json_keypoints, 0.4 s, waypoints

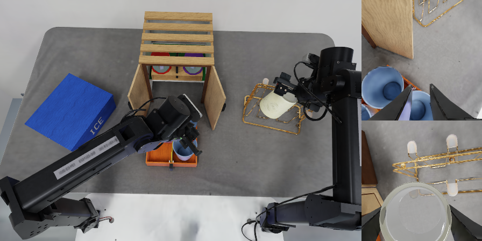R 356 -317 257, 43 10 -90, -30 -92 -25, 68. L 250 -36 227, 35 -54 -76, -80 -60 5, 20. Camera 1 1 855, 40 0 -92, 2 -100 1
{"right": {"points": [303.9, -329.2, 364.1, 368.7, -276.1, 267.6, 342.4, -357.6, 245.5]}, "left": {"points": [207.8, 29.0, 318.7, 234.5, -47.4, 228.0, 266.4, -23.7, 226.1]}}

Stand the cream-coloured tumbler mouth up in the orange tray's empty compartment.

{"right": {"points": [308.9, -307.9, 390.3, 378.5, -232.7, 319.6, 353.5, -278.1, 278.0]}, "left": {"points": [252.8, 70.0, 355.0, 269.7, -41.2, 308.1, 308.4, -24.6, 302.0]}}
